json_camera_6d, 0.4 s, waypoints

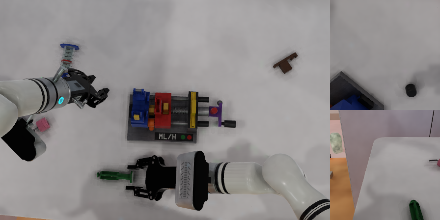R -66 144 890, -83 8 55, 7 -97 25, 36. L -144 -50 880, 35 -14 93, -73 -66 18, 34. Camera 917, 0 -25 -97
{"right": {"position": [-0.066, 0.144, 0.890], "rotation": [-0.554, -0.243, -0.797, 0.067, -0.967, 0.248], "gripper": 0.036}, "left": {"position": [-0.144, -0.050, 0.880], "rotation": [-0.590, 0.737, 0.328, -0.729, -0.662, 0.176], "gripper": 0.034}}

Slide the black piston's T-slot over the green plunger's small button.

{"right": {"position": [-0.068, 0.143, 0.892], "rotation": [-0.551, -0.248, -0.797, 0.073, -0.965, 0.251], "gripper": 0.013}, "left": {"position": [-0.144, -0.050, 0.880], "rotation": [-0.592, 0.737, 0.327, -0.728, -0.663, 0.176], "gripper": 0.035}}
